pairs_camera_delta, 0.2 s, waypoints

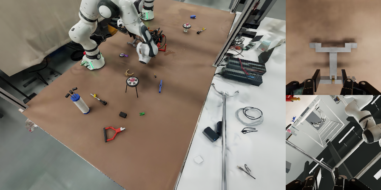R 155 -586 1175, 44 -88 18, -75 -47 -46, 32. L -105 -603 1338, 22 34 91, -77 -52 38, 44. Camera 852, -2 -57 -82

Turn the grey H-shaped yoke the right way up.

R: position x=+0 y=+0 z=+0 rotation rx=+0.0 ry=+0.0 rz=+0.1 grip=+1 | L: position x=+0 y=+3 z=+12 rotation rx=+0.0 ry=-0.1 rz=+0.0 grip=-1
